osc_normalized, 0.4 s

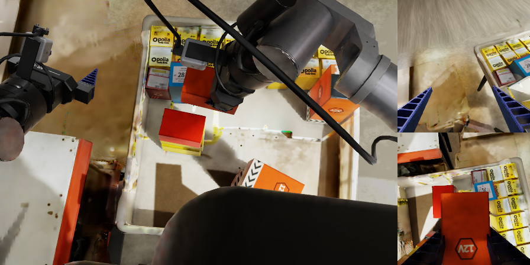R 401 38 262, 2 45 -89, 99 -11 -3, 56. L 432 327 237, 78 -20 -60, -26 -96 -3, 103. Camera 129 29 1014, 23 3 -97, 11 -99 0

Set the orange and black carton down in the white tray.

[-0.009, -0.001, -0.005, -0.010, 0.005, 0.008, 0.67, 0.000, 0.000, 0.000, 0.000, 0.000, 0.000, -1.00]
